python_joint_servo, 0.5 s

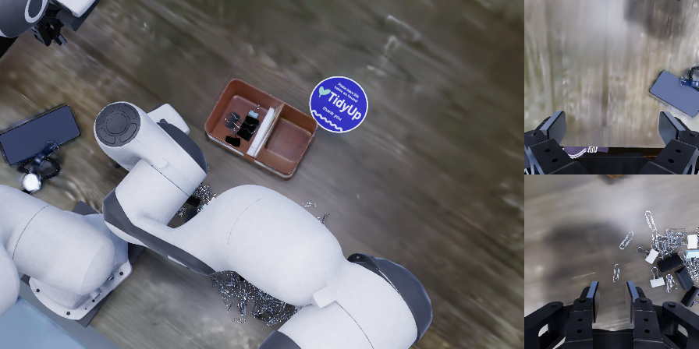R joints 39 33 34 -108 -25 134 57, 211 285 100, 0 0 -100, -27 -96 0, 26. L joints 10 -34 16 -145 11 111 63, 325 488 327, -2 2 -100, -100 -1 2, 85. Camera 156 -9 1252, 14 10 -99, 57 -82 0
right.servo_j([0.689, 0.584, 0.585, -1.887, -0.442, 2.341, 0.996])
right.gripper.move(0.026)
left.servo_j([0.180, -0.599, 0.273, -2.538, 0.189, 1.944, 1.104])
left.gripper.move(0.085)

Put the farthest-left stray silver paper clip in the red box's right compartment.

right.servo_j([0.701, 0.658, 0.571, -1.893, -0.508, 2.396, 1.110])
